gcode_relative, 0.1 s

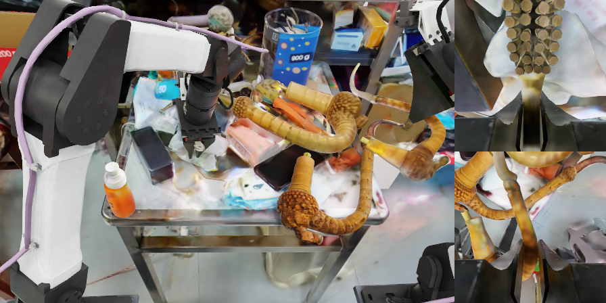R 229 -273 230, 38 26 -89, 56 -83 -1, 17. L 326 98 38, 23 21 -95, 24 -96 -15, 12. Camera -148 60 556, 67 -5 -74, -5 -100 3

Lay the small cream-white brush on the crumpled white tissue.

T1 G91 G1 X0.0 Y0.0 Z0.0 A0.0 B0.0 C0.0 S0.2
T2 G91 G1 X0.6 Y0.0 Z-0.6 A0.3 B0.0 C0.1 S0.0
